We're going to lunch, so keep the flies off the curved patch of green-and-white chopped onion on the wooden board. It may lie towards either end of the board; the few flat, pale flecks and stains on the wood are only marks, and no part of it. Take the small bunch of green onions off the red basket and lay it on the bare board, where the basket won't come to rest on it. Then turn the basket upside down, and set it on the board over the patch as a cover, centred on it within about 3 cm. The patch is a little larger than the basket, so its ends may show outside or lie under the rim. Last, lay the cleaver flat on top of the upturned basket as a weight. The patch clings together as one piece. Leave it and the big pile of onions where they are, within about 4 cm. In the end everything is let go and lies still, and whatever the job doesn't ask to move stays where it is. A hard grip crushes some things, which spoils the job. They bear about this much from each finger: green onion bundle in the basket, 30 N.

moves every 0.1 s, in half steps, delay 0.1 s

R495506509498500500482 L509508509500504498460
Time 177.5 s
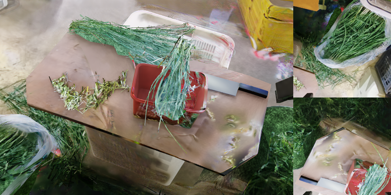C548 R578608353494587548401500488087 L396607336493587549401499488088

R489512521496502499482 L519514521502510498460
R475528547490504501482 L542534547505522495460
R461544571486506500490 L563552568507534493490
R444562605480508499495 L591572596509548491460
R429578629476512499500 L612588617512560488460
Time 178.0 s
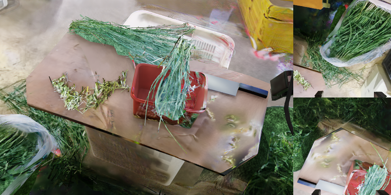C548 R575612358495590544401499490069 L402611342500586551400502498051

R417590650472512498500 L626600634512568486460
R408598660470514500500 L635608643514572486460
R405602668468514499500 L640612648514576484460
R402604672468514499500 L642614648514576484468
R402606672468514499500 L642616648514576484482
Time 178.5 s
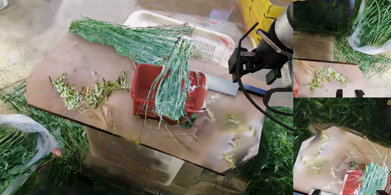C548 R562626381497595530400498497069 L422627363526582552406508534009

R400606673468514497500 L642616648516576484491
R400608671468514497500 L642616648516576484494
R400610671466514497500 L642612650516578484500
R408614660468514499500 L642614650516578484500
R413620651470514500500 L642614650516578484500
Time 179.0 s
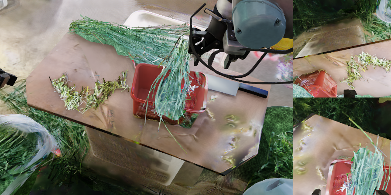C548 R548641407499599513400499505069 L443644385551575542428511569000

R427622627476512499500 L642614650516576484500
R438622606480508499500 L642616648517576482500
R452610582486506500500 L644616648515576482500
R462598565488504500500 L644616648515576482500
R473578547492504499500 L636618645514576484500
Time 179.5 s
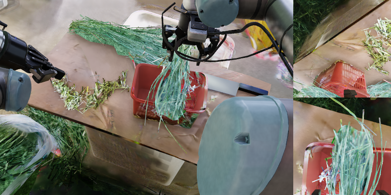C548 R539657423500600503400500509069 L463659405569568525458509590000

R479560535494502499500 L630616644514576484500
R487540522 L612610636514570484500
R492524515 L595604627512566486500
R495514507 L575592608510556487500
R497506504 L561580594510548489500
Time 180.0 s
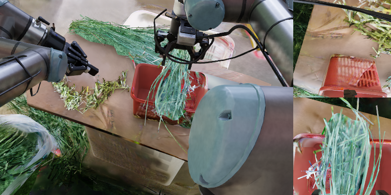C548 R536665428500600500401500511069 L481675427579561501496504600000

R500504502 L546562571507538491500
L535548554505528493500
L521532535503518494500
L513520520503512496500
L506512511502506498500
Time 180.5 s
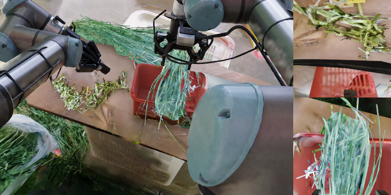C548 R536666429500600500401500510069 L488684438581557487515501599000

L503506505
L502504502
hold
hold
hold
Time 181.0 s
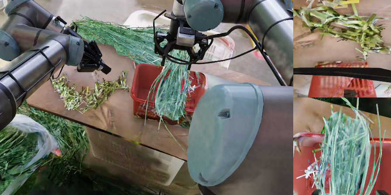C548 R536666429500600500401500510069 L488685438581557487517500599000

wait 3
R498510500
R498522498500498500500
R497552493500494500500
R496582489500490500500
R495604491500490500500
R495616491500492500500
R497612493
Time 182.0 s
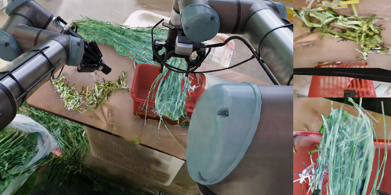C548 R535676428500600500400500507069 L488685438581557487517500599000

R499602496
R499582496
R500562498
R500542498
R500524498
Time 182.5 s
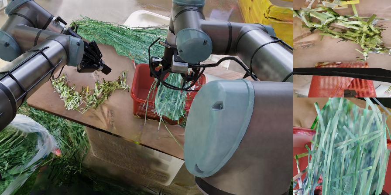C548 R535689427500600500400500506069 L488685438581557487517500599000

R500514498500500500476
R500510498500500500476
R500506498500500500476
R500506498
R500504500500500500489
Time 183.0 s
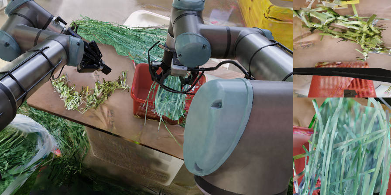C548 R535690427500600500400500506045 L488685438581557487517500599000

hold
hold
hold
hold
R500498500500500500505
R500498500500500500505
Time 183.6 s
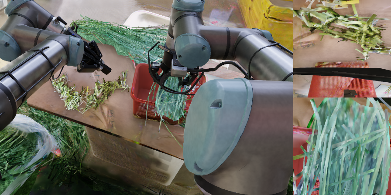C548 R535691427500600500400500506045 L488685438581557487517500599000

R500498500500500500505
R500498500500500500505
R500498500500500500495
R500498500500500500494
R500498500500500500494
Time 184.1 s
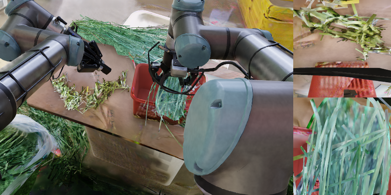C548 R535691427500600500400500506050 L488685438581557487517500599000

R500498500500500500494
hold
hold
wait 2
R500498500500500500505
R500498500500500500505
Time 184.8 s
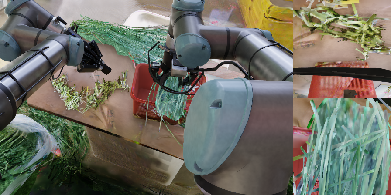C548 R535691427500600500400500506045 L488685438581557487517500599000

R500498500500500500505
R500500500500500500505
R500500500500500500495
R500502500500500500494
R500502500500500500494
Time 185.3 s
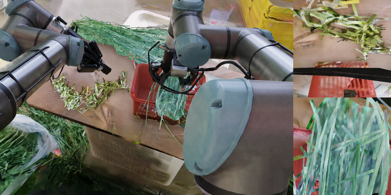C548 R535690427500600500400500506050 L488685438581557487517500599000

R500502500500500500494
hold
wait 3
R500488500
R500476500
R500446500
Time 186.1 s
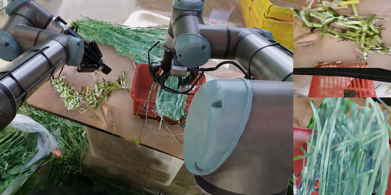C548 R535690427500600500400500506044 L488685438581557487517500599000

R500418500
R500414502
R500418500
R500440500
R500460500
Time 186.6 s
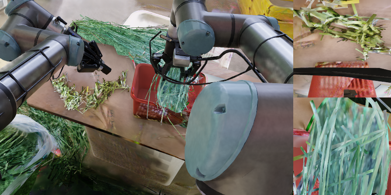C548 R535680427500600500400500506044 L488685438581557487517500599000

R500476500
R500486500
R500492500
hold
hold
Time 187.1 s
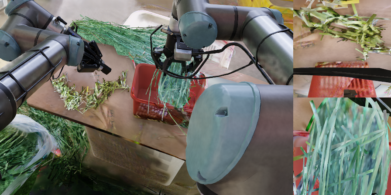C548 R535676427500600500400500506044 L488685438581557487517500599000

hold
R500504500
R500504500
R500504500
R500504500
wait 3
R511502494500504500500
R522502485500506500500
R553500467500516500500
R580496451500524500500
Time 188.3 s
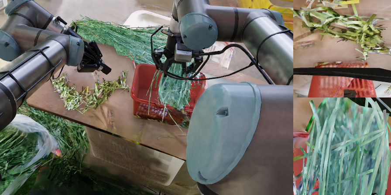C548 R537677426500600500400500507044 L488685438581557487517500599000

R613496430500534500500
R638498415500540500500
R653512405500546500500
R660528400500548500500
R660548398502548500500
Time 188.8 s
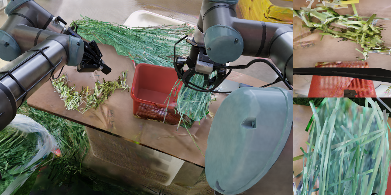C548 R553678416500600499403500524044 L488685438581557487517500599000

R658564400502548500500
R645586406502544500500
R634602414502540500500
R600618436500530500500
R569628454500520500500
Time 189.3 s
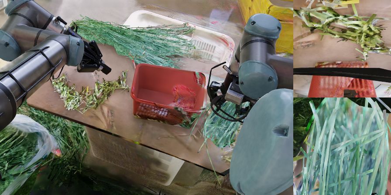C548 R578691401500600500412500547044 L488685438581557487517500599000

R541620472500512500500
R522614485500506500500
R511590492
R507570497
R502544498500502500522
